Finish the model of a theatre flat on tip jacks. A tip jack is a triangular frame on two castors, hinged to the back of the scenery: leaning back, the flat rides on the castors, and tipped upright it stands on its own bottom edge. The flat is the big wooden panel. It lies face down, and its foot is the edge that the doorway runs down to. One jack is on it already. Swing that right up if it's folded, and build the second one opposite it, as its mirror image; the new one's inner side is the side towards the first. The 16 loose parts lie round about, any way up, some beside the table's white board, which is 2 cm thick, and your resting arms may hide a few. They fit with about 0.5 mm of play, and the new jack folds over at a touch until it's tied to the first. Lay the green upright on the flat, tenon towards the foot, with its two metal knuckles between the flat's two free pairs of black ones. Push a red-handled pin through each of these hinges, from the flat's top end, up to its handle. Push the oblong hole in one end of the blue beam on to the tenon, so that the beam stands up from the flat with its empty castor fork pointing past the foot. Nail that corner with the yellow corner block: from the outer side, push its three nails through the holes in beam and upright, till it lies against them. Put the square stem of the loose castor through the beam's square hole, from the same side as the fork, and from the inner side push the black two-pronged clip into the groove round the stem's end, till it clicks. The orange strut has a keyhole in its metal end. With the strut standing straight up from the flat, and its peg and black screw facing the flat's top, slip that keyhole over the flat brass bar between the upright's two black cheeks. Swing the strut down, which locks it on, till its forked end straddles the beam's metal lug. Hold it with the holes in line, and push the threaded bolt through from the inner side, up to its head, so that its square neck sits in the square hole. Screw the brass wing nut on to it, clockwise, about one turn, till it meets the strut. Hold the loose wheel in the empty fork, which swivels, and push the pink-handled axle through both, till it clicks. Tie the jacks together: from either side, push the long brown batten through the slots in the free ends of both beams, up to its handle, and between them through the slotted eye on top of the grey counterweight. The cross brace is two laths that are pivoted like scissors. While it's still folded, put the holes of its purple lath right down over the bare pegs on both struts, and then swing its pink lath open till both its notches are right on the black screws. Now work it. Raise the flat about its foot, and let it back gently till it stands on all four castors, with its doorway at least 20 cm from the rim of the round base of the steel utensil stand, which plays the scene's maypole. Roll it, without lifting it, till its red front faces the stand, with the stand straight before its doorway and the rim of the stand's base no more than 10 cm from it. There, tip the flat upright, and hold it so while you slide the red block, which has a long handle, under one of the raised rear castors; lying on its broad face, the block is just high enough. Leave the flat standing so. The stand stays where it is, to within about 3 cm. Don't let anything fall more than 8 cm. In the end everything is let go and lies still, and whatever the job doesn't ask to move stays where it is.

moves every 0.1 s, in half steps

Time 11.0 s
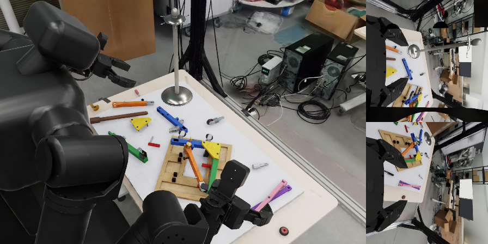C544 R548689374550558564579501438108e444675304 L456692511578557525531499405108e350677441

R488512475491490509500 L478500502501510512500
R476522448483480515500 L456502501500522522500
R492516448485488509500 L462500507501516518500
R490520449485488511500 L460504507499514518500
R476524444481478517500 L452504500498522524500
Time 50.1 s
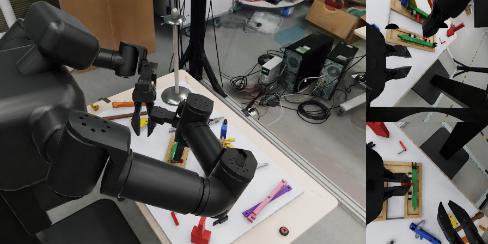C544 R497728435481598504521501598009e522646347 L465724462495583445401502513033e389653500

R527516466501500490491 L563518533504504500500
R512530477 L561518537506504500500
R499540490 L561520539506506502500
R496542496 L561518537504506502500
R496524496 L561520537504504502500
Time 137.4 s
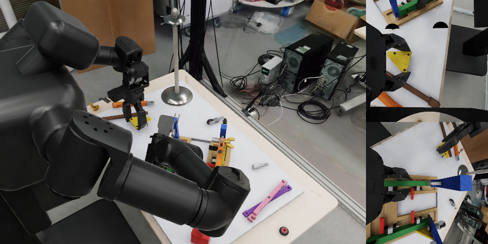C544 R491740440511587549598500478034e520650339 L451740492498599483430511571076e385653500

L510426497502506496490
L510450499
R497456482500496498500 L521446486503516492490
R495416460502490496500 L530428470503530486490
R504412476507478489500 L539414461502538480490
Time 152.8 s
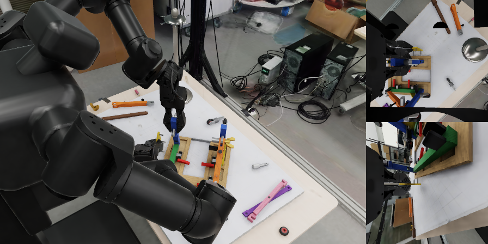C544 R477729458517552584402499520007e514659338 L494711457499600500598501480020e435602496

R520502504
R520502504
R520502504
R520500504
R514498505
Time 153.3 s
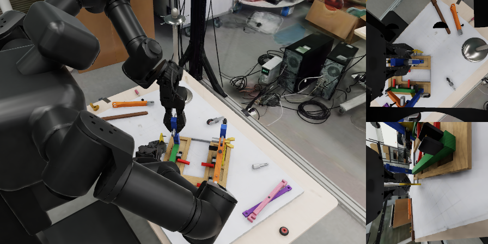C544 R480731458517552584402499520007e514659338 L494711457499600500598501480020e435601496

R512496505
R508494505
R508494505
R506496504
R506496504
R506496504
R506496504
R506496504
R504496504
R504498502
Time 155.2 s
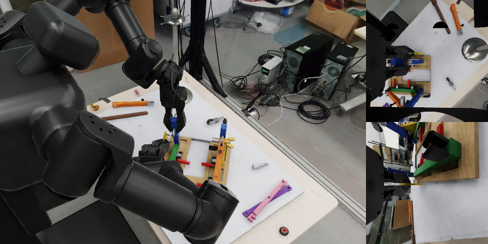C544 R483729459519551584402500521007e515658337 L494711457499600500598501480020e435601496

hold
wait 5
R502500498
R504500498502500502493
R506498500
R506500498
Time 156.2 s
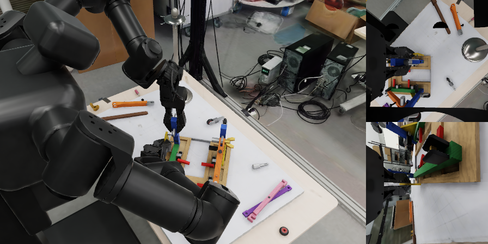C544 R485729458518550585402499521007e515657336 L494711457499600500598501480020e435601496

R504500498
R506500500
R506500502
R508500501
R508502499
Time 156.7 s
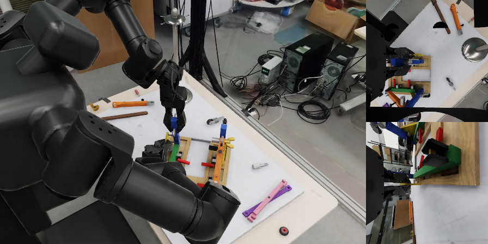C544 R485729458518550585402499521007e515657336 L494711457500600500598500480020e435601496

R510502497
R510502497
R512502495
R514500495
R516500495
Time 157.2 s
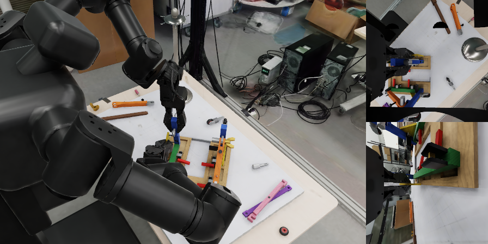C544 R486729458517550585402498521007e516657335 L494711457500600500598500480020e435601496

R514500497
R510500499
R508500501
R510502501
R512502499
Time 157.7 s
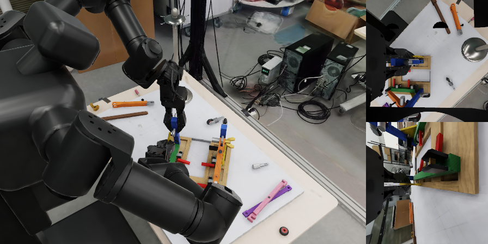C544 R488729458517550585402499521007e516656335 L494711457500600500598500480020e435601496

R514502497
R512502497
R508502499
R508502499
R508502499
R508502499
R508502499
R508502499
R506502500
R506502500
R506502500
R506502500
R506502500
R506502500
R504502500
R502500502
R504502502
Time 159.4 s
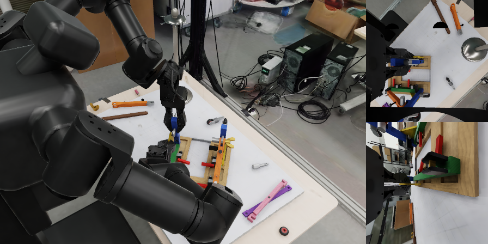C544 R488729458517550585402499521007e516656334 L494711457500600500598500480020e435601496

R506502500
R508502497
R510504497
R512502495
R514502495
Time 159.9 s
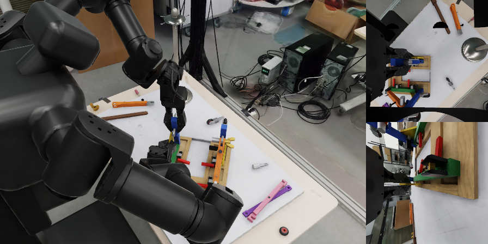C544 R489729457518550585402499521007e516656334 L494711457500600500598500480020e435601496

R512500497
R508500497
R506500500
R508500501
R508500501
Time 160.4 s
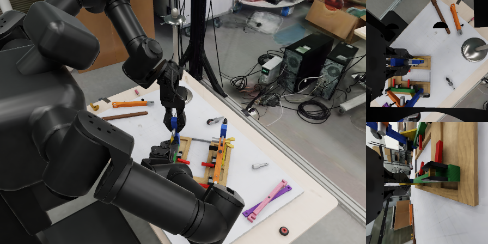C544 R491729457518550585402499521007e517655333 L494711457500600500598500480020e435601496

R510502499
R512502497
R512502497
R512502497
R512502497
R512502497
R512502497
R512502497
R512502497
R512502497
R512502497
R512502497
R512502497
R512502497
R512502497
R512502497
R512502497500502498515
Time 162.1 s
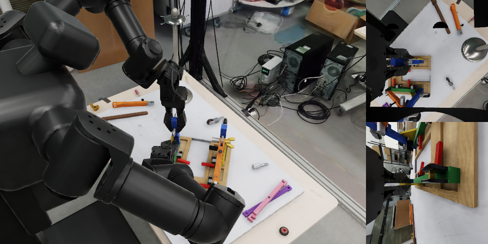C544 R491729457517550585402498520007e517655333 L494711457500600500598500480020e435601496

R510502497500502498515
R510502499500502498512
R504500500500500500505
hold
hold
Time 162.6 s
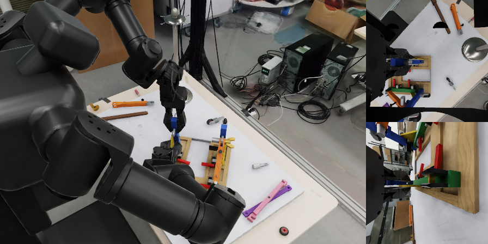C544 R493730457518550585402499521021e517655333 L494711457500600500598500480020e435601496

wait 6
L500500502500500498515
L500500502500500498515
L500500502500500500513
L504498504502500500506
L506498504
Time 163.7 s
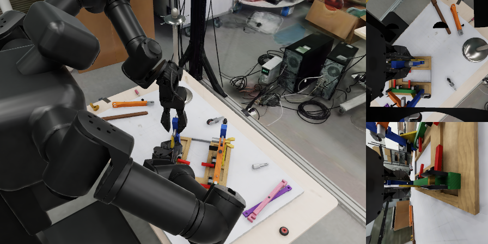C544 R493729456518550585402499521021e517654333 L493711456499600500598501479033e435601496

L506498504
L504498506
L504498506
L509458507
L509416509500498496500
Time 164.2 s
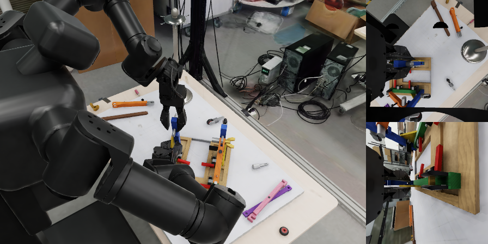C544 R493729457518550585402499521021e517654333 L493706457498600500598502480033e433599497

L532400526501490488538
L545410541503484484538
L552416550503480482530
L554418556503478482512
L537450537497442488500
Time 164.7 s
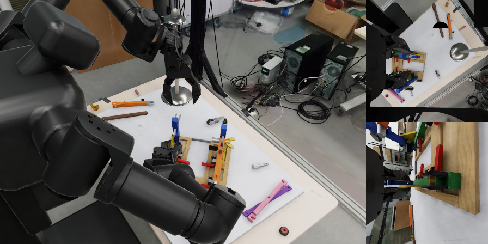C544 R493729457518550585402499521021e517654333 L502685467509600502600491501071e428592498

L517482515491408493500
L508500495490400497500
L510498493490398497500
L510498493488398495500e557536462
L508494499488390495500
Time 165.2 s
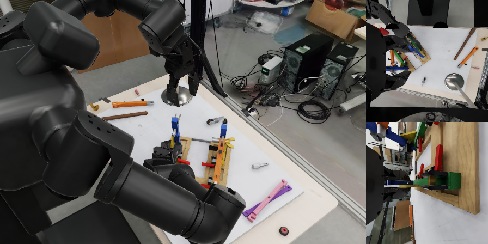C544 R493729457518550585402499521021e517654333 L503685466511599501574491567071e439602493

L505492508488368497500e512444473
L505486508486344499500e495430484
L514474523488318499500e474430502
L517468543490294503500e452442522
L513468559490278507500e433458539
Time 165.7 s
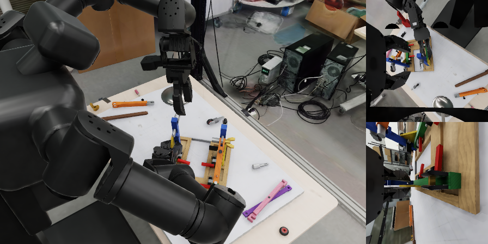C544 R493729457518550585402499521021e517654333 L505687458516598493520504598071e438597492

L501474572489268515500e420472550
L482484576486270521500e416486555
L463496565480286524500e423498548
L452502550478298524500e437506539
L449506538477312520500e454512530
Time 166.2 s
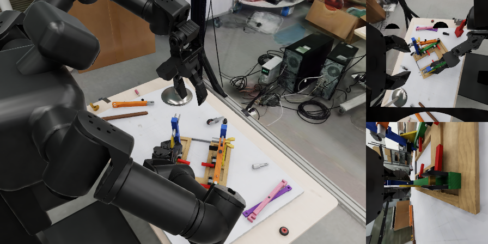C544 R493729457518550585402499521021e517654333 L510683464519598499419516557071e428595499

L446510530483356519500e469512520
L448512524483358517500e485520513
L457512513483360511500
L470506506482360505500
L476504506484360505500e538588493
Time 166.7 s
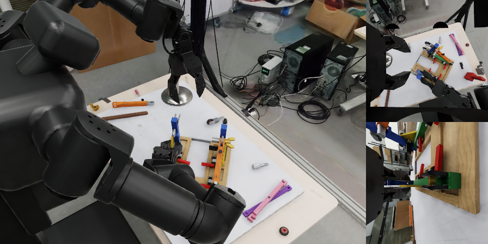C544 R493729457518550585402499521021e517654333 L507684467514599501408514462071e427599501

L478504504484362505500e549564480
L476504500482360505500e543536479
L470500506483352509500e513480489
L464492505481336511500e484458501
L482500523486350507500e479478510
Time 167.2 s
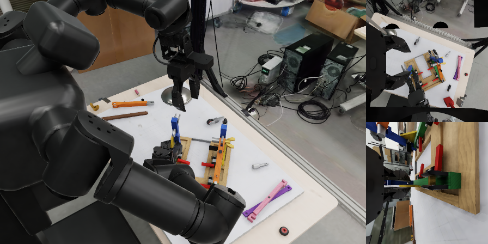C544 R493729457518550585402499521021e517654333 L507689464517598496445506417071e430604500

L504510556490362503500e475502514
L514520579494378504500e475518516
L521540597498400502500e479534516
L525560592502430498500e483546513
L520562557502470496500
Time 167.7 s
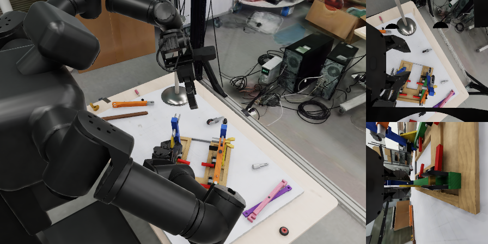C544 R493729457518550585402499521021e517654333 L512695476521598505505504400071e426608502

L526550530499486492500
L533552538499486490500
L527550534499486490500
L527550536499486490500
L531554538499486490500
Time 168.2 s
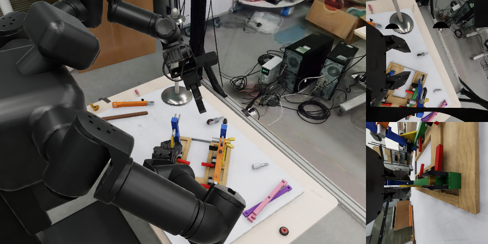C544 R493729457518550585402499521021e517654333 L520708486529595508518503402071e426617503

L527550536501486492500
L527550532501486492500e502546494
L529552534501486490500e501548492
L526550530499486490500
L515530517500492494500
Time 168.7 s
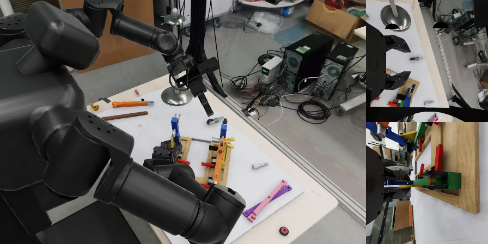C544 R493729457518550585402499521021e517654333 L527720493536593513530502405071e427626501

L513524517500494496500
L517524519500494494500
L513526519500494496500
L509522513500494496500
L509516511
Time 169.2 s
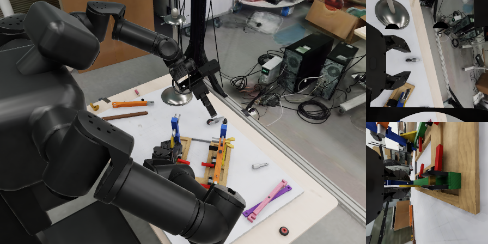C544 R493729457518550585402499521021e517654333 L530724497538591515534501406071e428630500

L505516510502498498500
L507512512502496498500
L505514510
L505512510500498498500
L507512510500498496500
